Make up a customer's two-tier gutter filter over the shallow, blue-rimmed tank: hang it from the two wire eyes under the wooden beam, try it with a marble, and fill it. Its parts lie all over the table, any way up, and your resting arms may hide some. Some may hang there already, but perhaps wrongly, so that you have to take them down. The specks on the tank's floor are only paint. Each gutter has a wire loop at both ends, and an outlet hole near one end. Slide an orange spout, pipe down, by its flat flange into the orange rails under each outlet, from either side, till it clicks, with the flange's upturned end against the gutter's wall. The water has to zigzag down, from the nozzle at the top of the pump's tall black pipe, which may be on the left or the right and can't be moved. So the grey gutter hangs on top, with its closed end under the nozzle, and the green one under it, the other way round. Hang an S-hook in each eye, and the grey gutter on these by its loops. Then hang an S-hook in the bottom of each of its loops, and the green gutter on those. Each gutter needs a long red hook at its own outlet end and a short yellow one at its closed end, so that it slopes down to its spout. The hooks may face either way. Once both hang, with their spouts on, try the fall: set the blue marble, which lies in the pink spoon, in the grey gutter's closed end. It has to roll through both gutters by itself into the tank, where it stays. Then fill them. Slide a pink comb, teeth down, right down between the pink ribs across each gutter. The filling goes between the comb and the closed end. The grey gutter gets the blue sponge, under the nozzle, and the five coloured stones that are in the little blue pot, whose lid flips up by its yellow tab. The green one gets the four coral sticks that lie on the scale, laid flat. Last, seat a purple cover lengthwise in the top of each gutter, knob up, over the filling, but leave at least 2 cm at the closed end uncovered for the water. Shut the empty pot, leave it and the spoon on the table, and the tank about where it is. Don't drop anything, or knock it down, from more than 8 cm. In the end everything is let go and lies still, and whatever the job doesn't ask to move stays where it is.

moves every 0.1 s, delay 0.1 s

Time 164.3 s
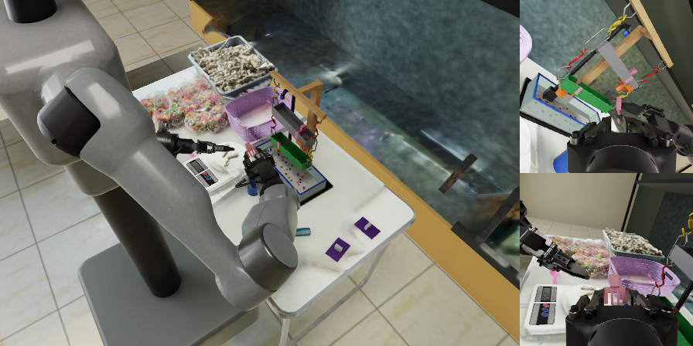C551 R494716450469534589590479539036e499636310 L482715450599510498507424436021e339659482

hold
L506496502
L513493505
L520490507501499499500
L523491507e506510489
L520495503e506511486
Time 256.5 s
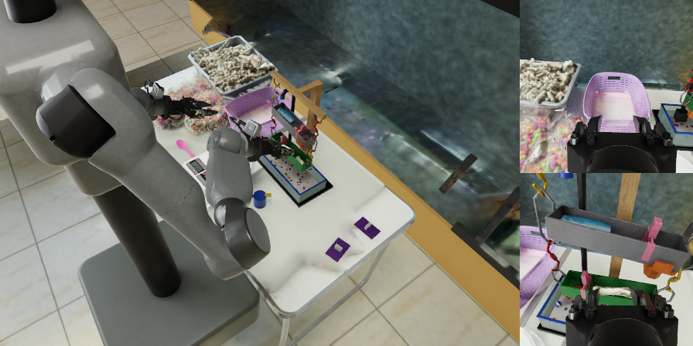C551 R526725458559560555571495430051e489659332 L460722508577545546555490417054e323647482

R519502492502514500500
R514501495502510500500
R506500499501505501500
R501500501
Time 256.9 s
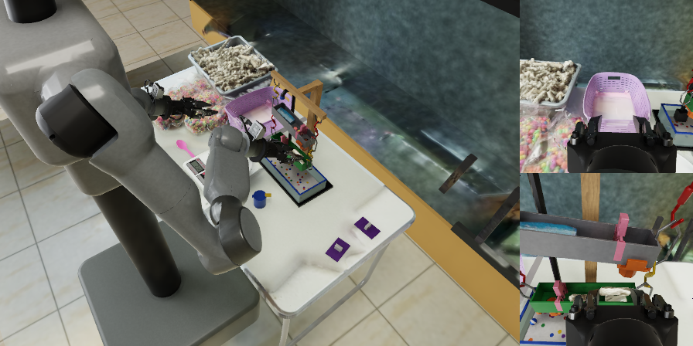C551 R533726454568558545557496418051e485663335 L460722508577545546555490417054e323647482

hold
hold
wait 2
R501500499501500499490
R501502498502500498490
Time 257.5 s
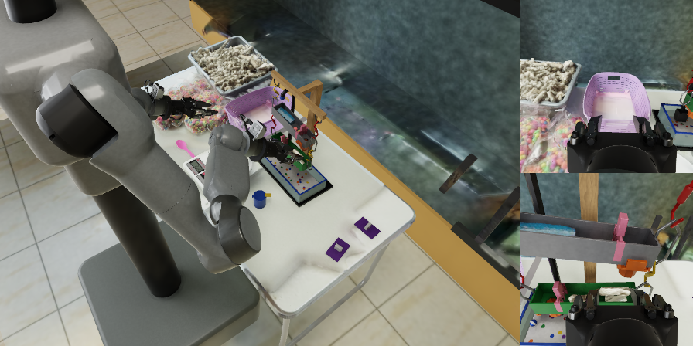C551 R534726454568558544556497417051e485663336 L460722508577545546555490417054e323647482

R501507497
R499511497
R500507499500500500514
R499503500500500500507
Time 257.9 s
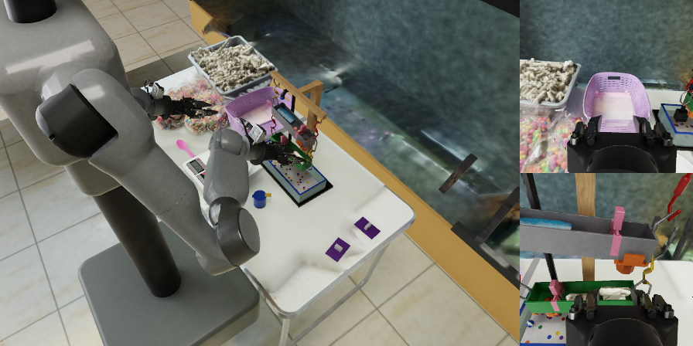C551 R534728453569557545556497417052e484664335 L460722508577545546555490417054e323647482

R499500501500500500505
hold
hold
hold
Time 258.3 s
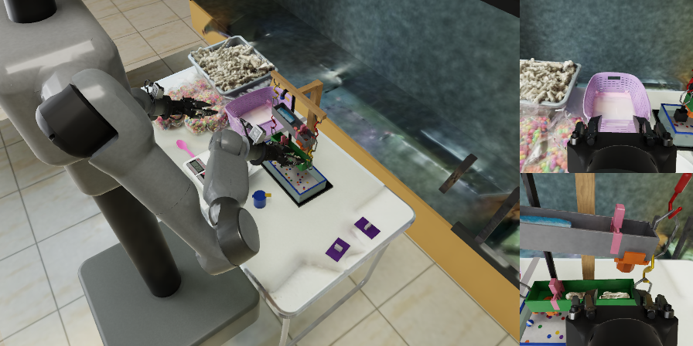C551 R534728454569557544556497417059e484664335 L460722508577545546555490417054e323647482

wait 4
R496494498 L500504496500505503519
R493487496 L499508493500510507519
R488484494 L499513490501517511514
R486484491 L500516486501523514500
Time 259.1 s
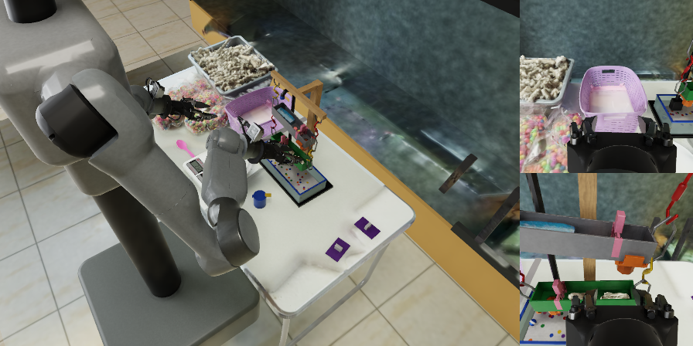C551 R532725453569557544556496417059e484664334 L460725506577551538547494412070e324644486

R484485490 L500518485501526515500
R484486490 L499519486502526516500
R487490492 L498520486502526516500
R489493493 L499520486502527516500
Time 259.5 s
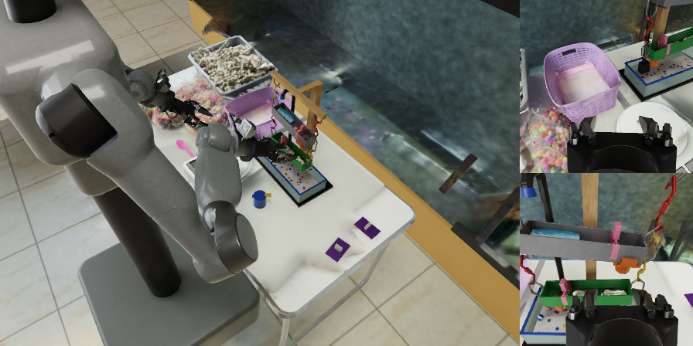C551 R526719449569557544556497417059e483663331 L459734498573568510512502401072e328637497

R494497495 L499520488502526516500
R498499498 L500519489502524515500
L501516491501520512500
L501513491501517510500
